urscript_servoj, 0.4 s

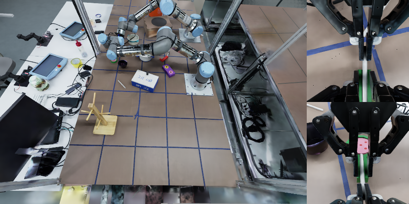R joints 95 -33 66 -145 -45 -63, 812 24 38, 18 72 -67, 97 -24 0, 7. L joints -95 -153 -38 -82 65 101, 824 66 38, -10 -41 -91, -97 24 0, 20. Camera 467 1124 1014, -4 -47 -88, -100 -2 5
servoj([1.6581, -0.5737, 1.1531, -2.5334, -0.7936, -1.0930]) # right
rq_move(235) # right
servoj([-1.6567, -2.6713, -0.6711, -1.4371, 1.1371, 1.7644]) # left
rq_move(197) # left

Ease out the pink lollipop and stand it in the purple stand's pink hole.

servoj([1.6546, -0.5801, 1.1563, -2.5343, -0.7885, -1.0936]) # right
rq_move(255) # right
servoj([-1.6576, -2.6711, -0.6712, -1.4359, 1.1366, 1.7646]) # left
rq_move(255) # left
